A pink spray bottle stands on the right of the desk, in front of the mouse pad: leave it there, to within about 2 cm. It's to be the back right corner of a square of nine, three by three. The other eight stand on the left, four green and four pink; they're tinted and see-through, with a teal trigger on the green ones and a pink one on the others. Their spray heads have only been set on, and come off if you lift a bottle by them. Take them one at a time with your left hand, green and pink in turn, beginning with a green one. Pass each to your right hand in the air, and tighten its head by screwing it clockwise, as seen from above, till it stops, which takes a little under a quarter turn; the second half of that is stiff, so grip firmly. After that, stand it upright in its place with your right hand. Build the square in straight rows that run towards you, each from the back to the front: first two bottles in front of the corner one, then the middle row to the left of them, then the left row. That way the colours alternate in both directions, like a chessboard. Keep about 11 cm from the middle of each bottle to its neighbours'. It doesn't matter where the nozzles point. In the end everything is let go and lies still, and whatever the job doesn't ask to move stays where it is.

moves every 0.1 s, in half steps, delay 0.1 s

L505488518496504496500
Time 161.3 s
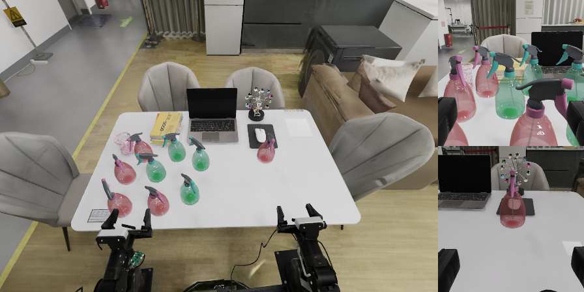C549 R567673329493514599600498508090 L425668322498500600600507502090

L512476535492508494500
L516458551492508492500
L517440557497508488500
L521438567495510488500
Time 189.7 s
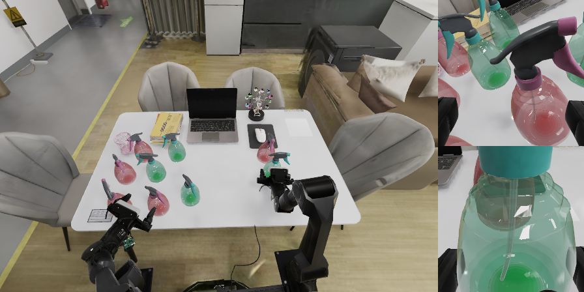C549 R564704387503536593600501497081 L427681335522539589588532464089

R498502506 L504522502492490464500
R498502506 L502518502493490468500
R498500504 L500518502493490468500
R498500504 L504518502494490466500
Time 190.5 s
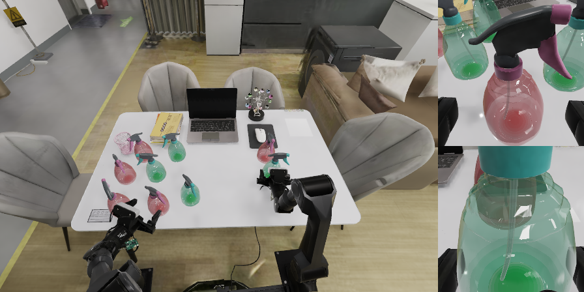C549 R563705387502535594600501498081 L431686333531541586592511462089

L496506504499490480500
L496504504499490484500
L496504506499490486500
L494504504499490486500
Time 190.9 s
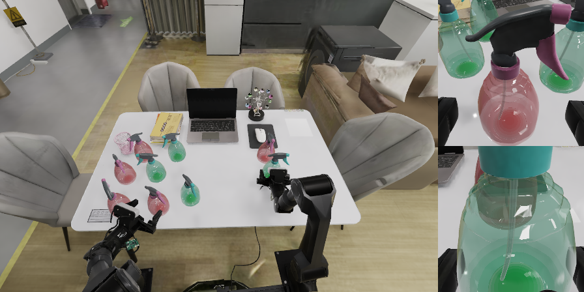C549 R563705387502535594600501498081 L431686333532541586592508462089

L494504504499490488500
L494502504498494492500
L498500502
hold
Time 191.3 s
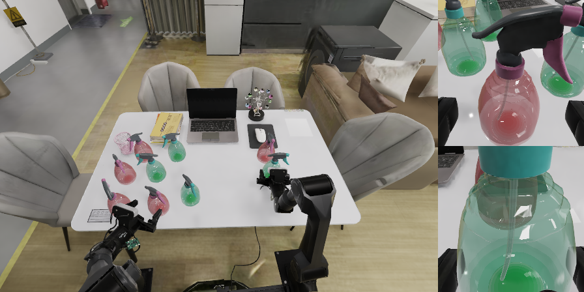C549 R563705387502535594600501498081 L431686334531540587594503466089

hold
hold
R500498500500500500514 L505520522502500500500
R500498500500500500510 L510538546504500498500
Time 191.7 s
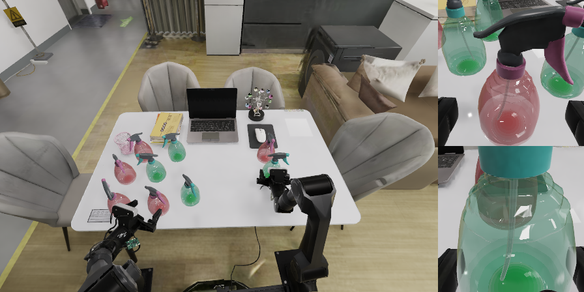C549 R563705387502535594600501498082 L431687335532539586594500465089

R500498500500500500508 L508536544
L504528546506498506500
L514520545508504506500
R500498494 L520512539508508506500
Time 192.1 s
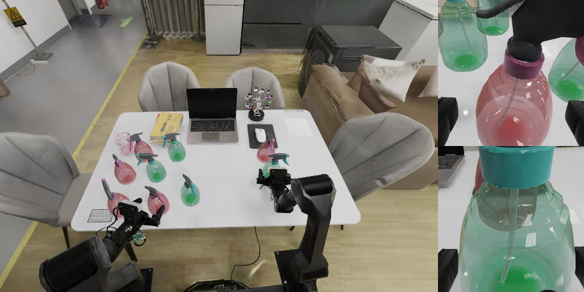C549 R563704388502535594600501498089 L432696341530542586595496469089

R501494488 L520496537514508507500
R499484468 L519482529516510505500
R498478450 L517476521516510505500
R497474434 L517472517516512505500
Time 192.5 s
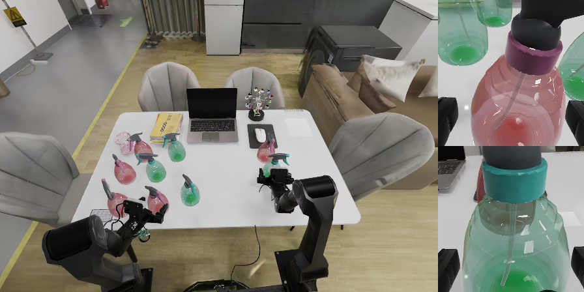C549 R564701385502533594600501498089 L432699345528543586595497470089

R497472428 L517472513516512505500
R497482434494500498500 L518472511516512505500
R499490444492502498500 L518470511516512505500
R500504462492502498500 L518470511514512505500
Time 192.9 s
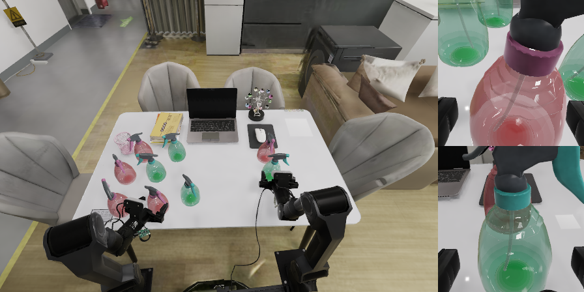C549 R563693376502531595600501498089 L432699345528542586595497470089

R499514476490500498500 L516474509512510503500
R499520484490500498500 L512482505510508502460
R499522486490500498500 L508488502506506502460
R499522486490500498500 L504492500504504502471
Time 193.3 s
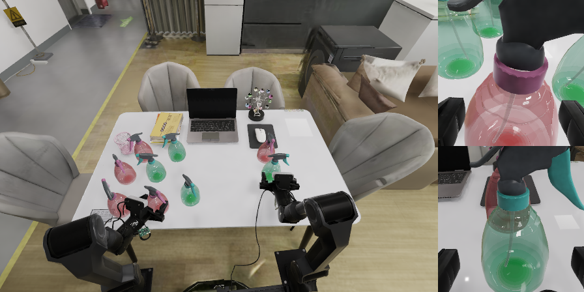C549 R563692375502531595600501497089 L434696346532538587594500466076

R501522488490500500500 L500496500502500500473
R498518490492498500500 L498500500500500500473
R498512494 L498500500500498500473
R498506496 L498482500
